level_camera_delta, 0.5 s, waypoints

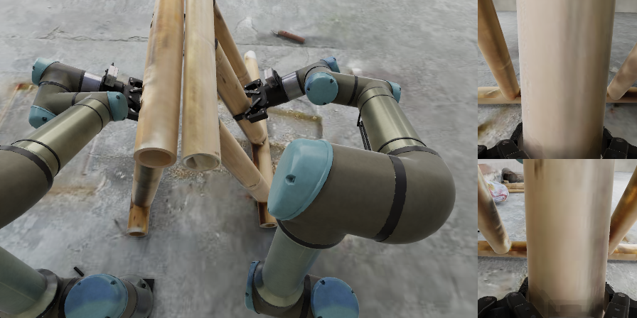R 0 668 571, -88 48 -4, -7 -3 100, 74. L -241 656 568, 87 49 7, 7 1 -100, 77. Camera 913, 1 87 50, 100 -2 0

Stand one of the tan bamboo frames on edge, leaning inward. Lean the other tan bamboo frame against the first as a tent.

R505497499500500498514 L497493501501500501511
